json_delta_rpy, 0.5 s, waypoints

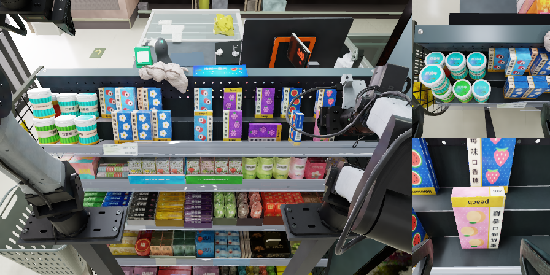R 232 -343 93, 72 -3 -69, -4 -100 1, 75. L 275 323 325, 50 0 -87, -1 -100 -1, 98. Camera -279 4 551, 71 -2 -70, -2 -100 0

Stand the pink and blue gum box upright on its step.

{"right": {"position": {"x": 7.2, "y": 1.0, "z": 6.8}, "rotation": {"roll": -0.5, "pitch": -2.5, "yaw": 1.1}, "grip": 0.76}}
